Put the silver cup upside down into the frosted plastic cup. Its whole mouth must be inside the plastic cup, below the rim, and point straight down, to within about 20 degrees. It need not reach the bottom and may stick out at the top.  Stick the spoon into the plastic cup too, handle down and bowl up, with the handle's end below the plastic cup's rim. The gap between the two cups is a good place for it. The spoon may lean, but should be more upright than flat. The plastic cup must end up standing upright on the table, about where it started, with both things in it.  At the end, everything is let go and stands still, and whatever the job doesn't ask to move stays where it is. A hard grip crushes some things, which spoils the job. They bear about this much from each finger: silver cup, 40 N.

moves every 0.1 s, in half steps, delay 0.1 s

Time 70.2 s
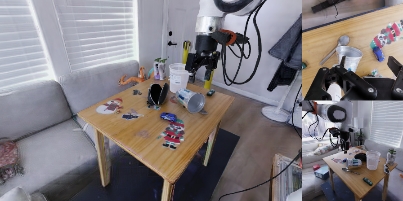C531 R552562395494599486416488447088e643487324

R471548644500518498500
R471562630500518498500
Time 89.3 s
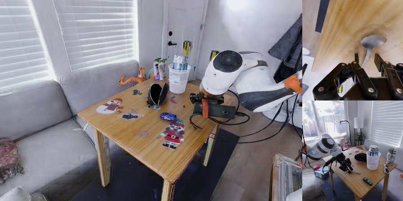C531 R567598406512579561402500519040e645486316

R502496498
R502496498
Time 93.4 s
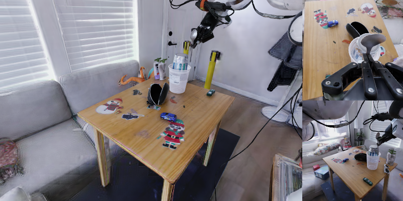C531 R557543455442571459439496579006e629508370

R478500510480512510494
R484494506486508506494
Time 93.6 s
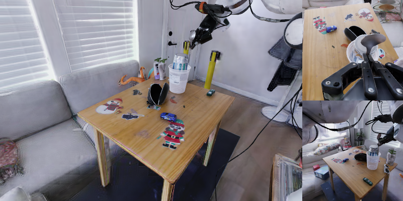C531 R556543455439567457441498581006e629509372

R488494506490506502494
R492494506494504500494
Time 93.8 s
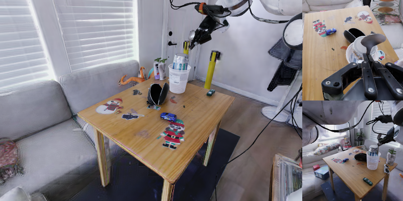C531 R555543455438566457442499581006e629510372

R492494506496504500494
R492496508496504500494
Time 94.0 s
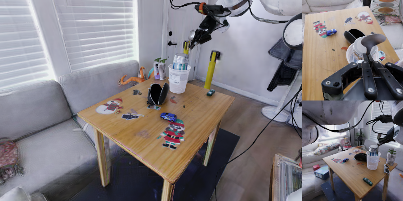C531 R555543455438565456442499581006e629510372

R494496508496504500494
R494498508
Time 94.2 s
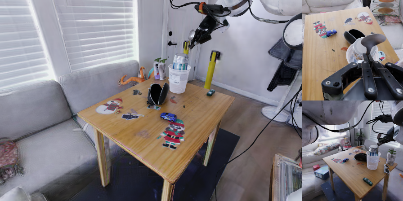C531 R555543455438565456442500582006e629510373

R496500508
R498502506
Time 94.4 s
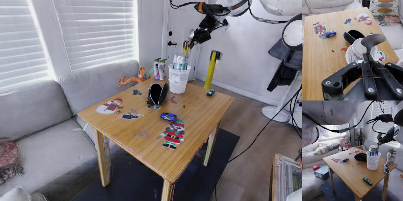C531 R555542456438565456443500582006e629510373

hold
hold
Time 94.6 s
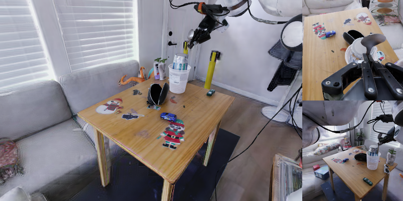C531 R554543456438565456443501582006e629511374

hold
hold
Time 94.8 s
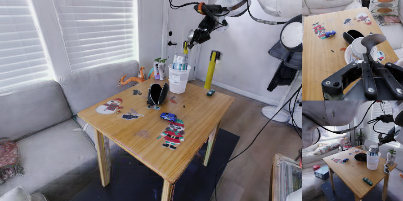C531 R554543456438565456443501582006e629511374

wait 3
R498516498
R496534496
R498548496
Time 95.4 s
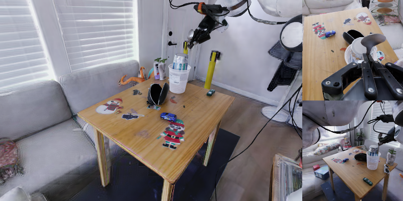C531 R554543456438565456443501582006e629511374

R498558498
R496556500
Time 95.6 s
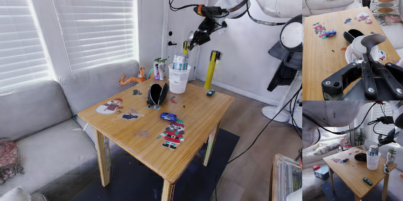C531 R555546456438564455443502582006e628511374

R496550500
R496542498
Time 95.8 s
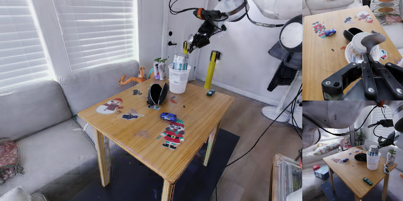C531 R555550456437563454443503582006e628512374

R496538498506500500494
R496534498506500500494
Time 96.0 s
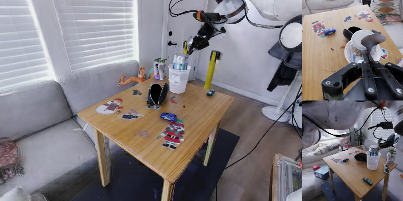C531 R555552456437563454443503582006e628512374

R498534498508500500494
R498534498508500498494
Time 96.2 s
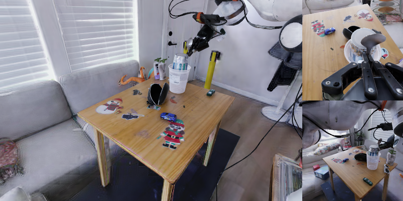C531 R555553457437563454443503582006e628512374

R498530496508500498494
R500522496506500498494
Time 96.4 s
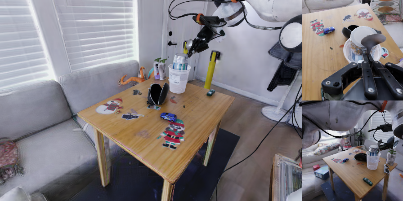C531 R554555457437563455443503582006e628512374

R500518496508500498494
R500514496508500498494
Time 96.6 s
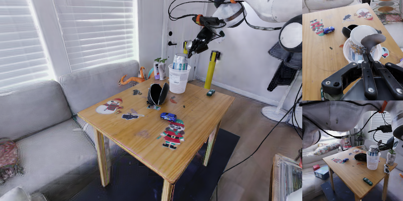C531 R554555457437563455444503582006e628512374

R500514496508500498494
R500514496508500498494
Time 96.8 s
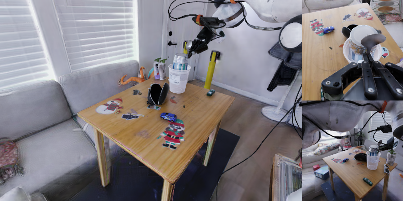C531 R554555457437563455444502583006e628512374

R502512492506500498494
R504506490504500498527
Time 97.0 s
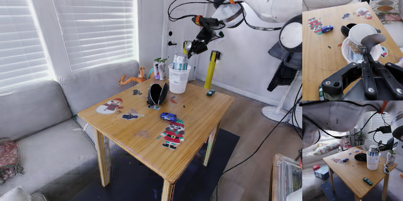C531 R554557457437564456443501582006e628511373

R506502492502500498527
R506500496500500500525
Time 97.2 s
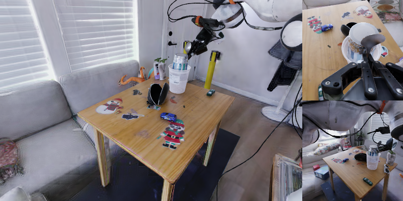C531 R554557456437565457443500582021e628510372

R506500500500500500516
R504502502500500500507
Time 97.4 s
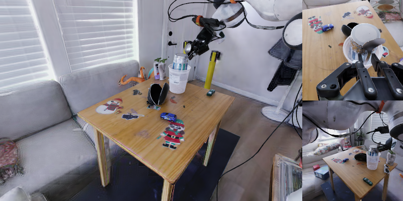C531 R554556456437565457443500582033e628509372

R500504504
R498502504
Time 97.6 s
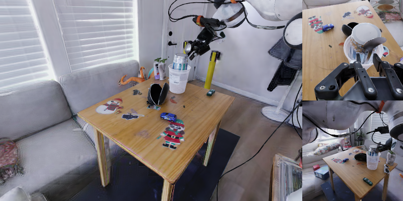C531 R555557456437565457443500582033e628509371

R498502502
R498500504
R498500504
R498500504
R498500504
R498500504
R498500504
R498500504
R506496510500500500540
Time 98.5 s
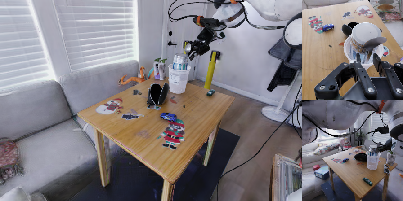C531 R555557456437565457443500582033e628509371

R514492514500500500540
R528484524500500500540
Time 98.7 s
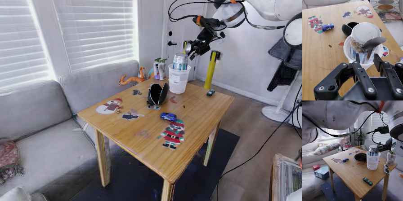C531 R555556456437565457444500583045e628509372

R540474528498498500540
R548464530496498500533
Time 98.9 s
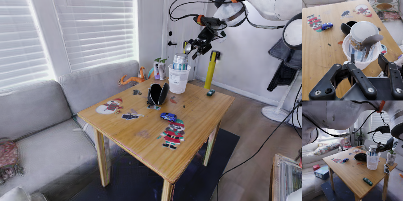C531 R557555458437566458444499583064e629510373

R550456532496498500524
R542454528494498500515
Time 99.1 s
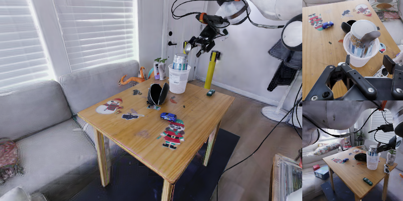C531 R561552461438566458444499583082e630511374

R534454524494500500506
R520462518494500502500
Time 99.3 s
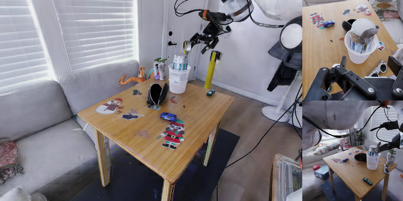C531 R565549463438567459444499583088e631513377

R512470512492500502500
R506480506492498502500
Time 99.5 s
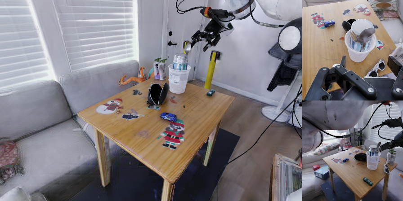C531 R565547464438567459444499583088e631514378

R502488502492498502500
R500490500492500504500
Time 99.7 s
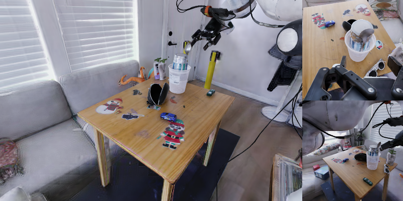C531 R566547464439567458443499582088e632516379

R500490498492500504500
R502488496492500504500
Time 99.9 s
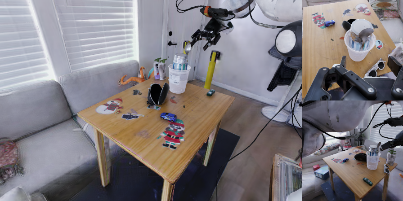C531 R565547464439567458443499582088e631516380

R502488496492500504500
R502490498494500504500
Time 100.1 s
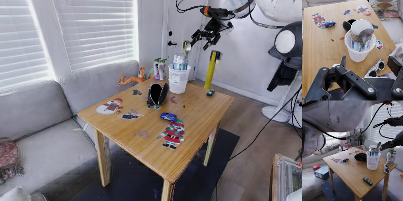C531 R566546464438566457443500582088e632517380

R502494500
hold
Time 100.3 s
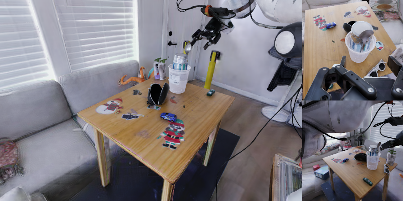C531 R566546464438565457443500582088e632518381

hold
hold
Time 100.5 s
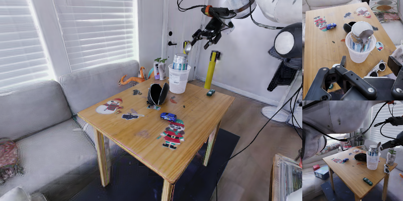C531 R566546464437564456443501582088e633518381

hold
hold
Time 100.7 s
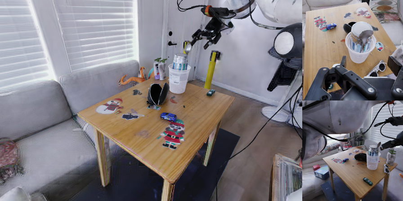C531 R566545464437564456443501582088e633518381

hold
hold
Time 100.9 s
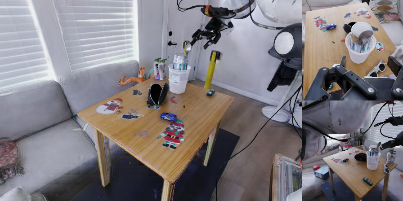C531 R566545464437564456443501582088e633518381

hold
hold
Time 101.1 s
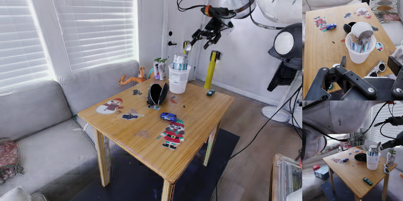C531 R566545464437564456443501582088e633518381

hold
hold
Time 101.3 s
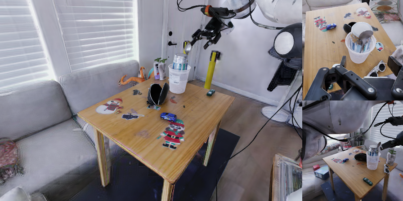C531 R566545464437564456443501582088e633518381

hold
hold
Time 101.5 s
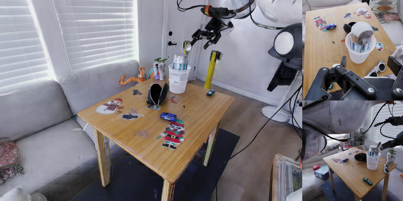C531 R566545464437564456443501582088e633518381

hold
hold
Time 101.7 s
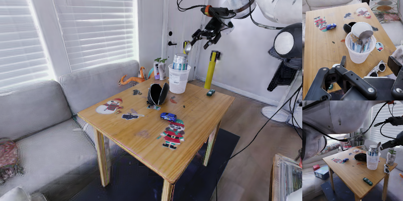C531 R566545464437564456443501582088e633518381

hold
hold
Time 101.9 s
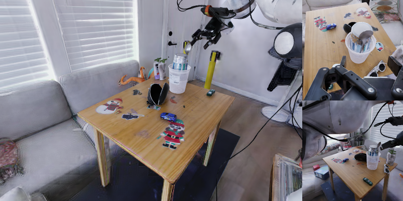C531 R566545464437564456443501582088e633518381

done
